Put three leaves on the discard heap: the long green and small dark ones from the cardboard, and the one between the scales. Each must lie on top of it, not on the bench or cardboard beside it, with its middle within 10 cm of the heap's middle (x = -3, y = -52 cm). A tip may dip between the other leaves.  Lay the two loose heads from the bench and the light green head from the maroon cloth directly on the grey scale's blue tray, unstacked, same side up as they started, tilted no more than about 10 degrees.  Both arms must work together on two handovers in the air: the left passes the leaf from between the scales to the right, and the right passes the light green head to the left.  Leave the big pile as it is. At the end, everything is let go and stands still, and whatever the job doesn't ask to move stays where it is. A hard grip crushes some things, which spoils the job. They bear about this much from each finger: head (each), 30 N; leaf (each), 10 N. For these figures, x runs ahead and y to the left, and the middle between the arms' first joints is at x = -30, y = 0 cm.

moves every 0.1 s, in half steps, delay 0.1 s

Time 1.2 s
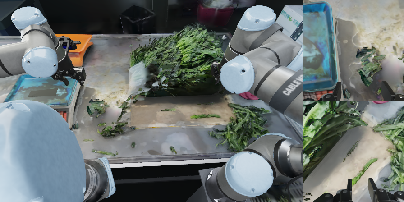C550 R574622376508598520567510426029 L418627382501598518600500496063

R484702475474602522500 L568682550469518503500
R486678487477590518500 L552648537475514502500
R487658496479578517500 L540616529479512503500
R490622500484562511500 L525578519486508502500
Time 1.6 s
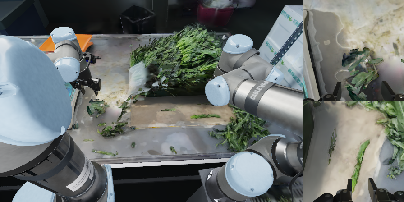C550 R572646373504600507529505405029 L427649389501600505599500488063

R491594505488548510500 L514546511492506501500
R495562503493530507500 L507524507
R498538502495518503500 L503512505
R500520500498510502500 L501504504
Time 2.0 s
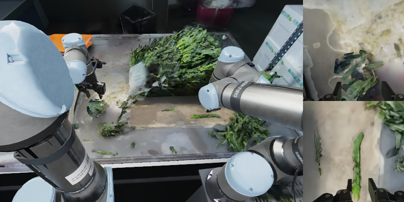C550 R570659374500600501508501400029 L429656390500600500599500486063

R500510500
R500506500
hold
hold
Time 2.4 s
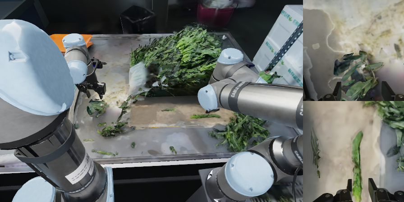C550 R570660374500600500505500400029 L429656390500600500599500485063

hold
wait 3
R502510500500500500509 L500516500500498500507
R504522501500500500509 L502530500500498500507
R504534503500500500509 L502546500500498500507
